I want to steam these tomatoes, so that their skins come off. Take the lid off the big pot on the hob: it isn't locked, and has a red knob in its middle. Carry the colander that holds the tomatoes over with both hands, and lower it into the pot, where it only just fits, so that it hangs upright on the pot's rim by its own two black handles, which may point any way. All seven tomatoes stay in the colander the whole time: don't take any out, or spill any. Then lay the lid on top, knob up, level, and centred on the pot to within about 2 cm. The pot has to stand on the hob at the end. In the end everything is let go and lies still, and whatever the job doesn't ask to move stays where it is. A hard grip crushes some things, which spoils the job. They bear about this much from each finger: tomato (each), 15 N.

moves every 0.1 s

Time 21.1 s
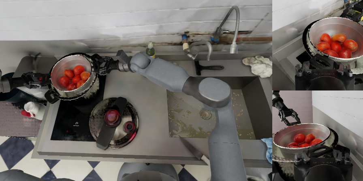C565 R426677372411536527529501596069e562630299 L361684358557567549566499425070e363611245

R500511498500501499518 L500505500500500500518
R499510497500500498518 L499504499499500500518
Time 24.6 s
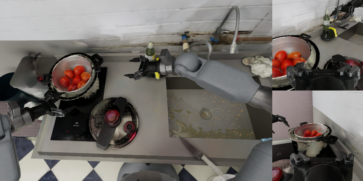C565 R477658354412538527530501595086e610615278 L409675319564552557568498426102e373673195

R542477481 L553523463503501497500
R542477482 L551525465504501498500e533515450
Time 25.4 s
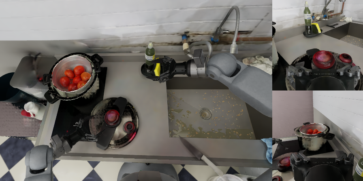C565 R502649344412538528530501595086e627613258 L439700298567544560567499426102e397679162

R497494498 L509510494
R497494498 L503503498
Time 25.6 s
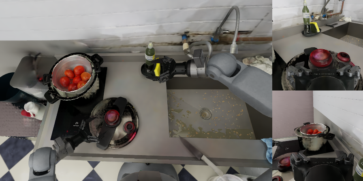C565 R502649344412538528530501595086e627613258 L442702296567543560567498426102e400678160

R498495499
R498496499
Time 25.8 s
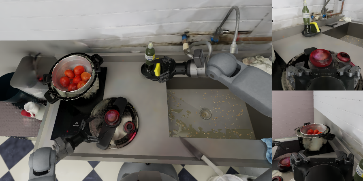C565 R502648344411537527530501595086e627613258 L442702296567543560567498426102e400678160

R499497500
hold
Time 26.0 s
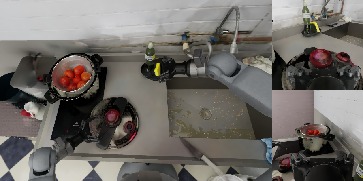C565 R502648344411537527530501595086e627613258 L442702296567543560567498426102e400678160

hold
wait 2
L506503505
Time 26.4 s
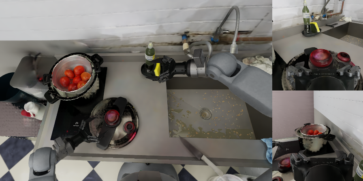C565 R502648344411537527530501596086e627613258 L442702296567543560568499426102e400679160

L511507510
L519511515
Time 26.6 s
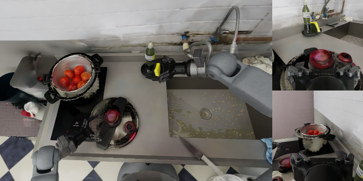C565 R501648344411537527530501596086e627613258 L445704299567543561568499427102e399680162

L523515520
L523514519
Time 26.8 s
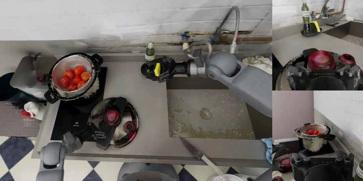C565 R501648344411537527530501596086e627613258 L449707303567543561568499426102e398683166

L520512516e489506517
L514509512e489501512
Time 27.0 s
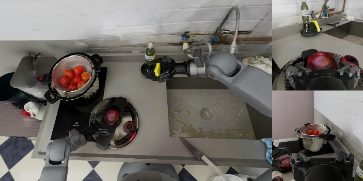C565 R501648344411537527530501596086e627613258 L453709306567543561568499426102e396684169

L510507507
L505504504500500499460
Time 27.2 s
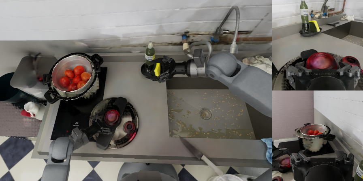C565 R501648344411537527530501596086e627613258 L454710307567543561568499426102e395685171

L502502502500500500460
L500501501500500500460
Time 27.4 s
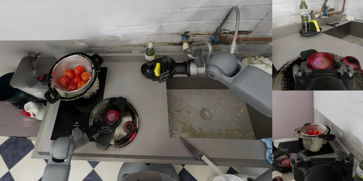C565 R501648344411537527530501596086e627613258 L455711308567543561567499426080e395685171

L499500500500500500460e495496501
L499500500500500500460e495496500
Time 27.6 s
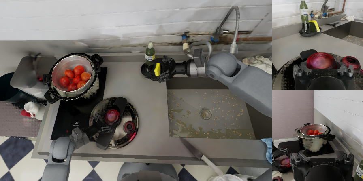C565 R502648344411537527530501596086e627613258 L455711308567543561568499426080e395684171

L500500500500500500460
hold
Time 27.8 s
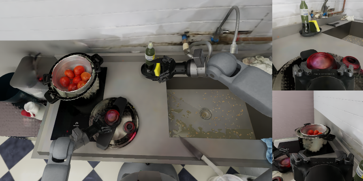C565 R502648344411537527530501596086e627613258 L455711308567543561568499426080e394684171

hold
L500491500
L500482500
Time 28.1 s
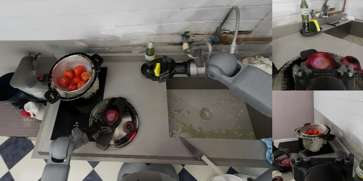C565 R502648344411537527530501596086e627613258 L454710308566544561568498427081e394684171

L501463501
L504448500e481490510
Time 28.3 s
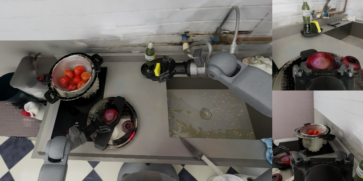C565 R502648344411537527530501596086e627613258 L453703308566544560569497427080e392683172

L505433501503502500490e474486515
L504430499
